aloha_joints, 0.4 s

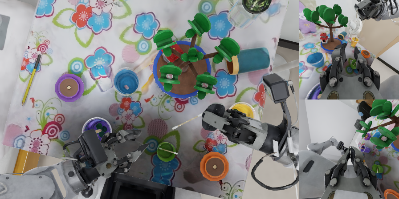R joints -39 -21 15 -114 37 -28 26, 314 -52 281, 12 99 -7, 39 -11 -92, 2. L joints 81 -27 -14 -123 49 18 34, 229 60 196, 67 -74 -7, -72 -66 22, 21. Camera 281 65 849, 6 0 -100, 24 -97 2
[1.411, -0.470, -0.239, -2.141, 0.864, 0.308, 0.597, 0.17, -0.686, -0.360, 0.256, -1.989, 0.638, -0.492, 0.458, 0.02]

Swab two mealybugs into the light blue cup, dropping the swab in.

[1.411, -0.471, -0.239, -2.141, 0.866, 0.310, 0.597, 0.16, -0.793, -0.489, 0.176, -1.850, 0.766, -0.554, 0.475, 0.00]
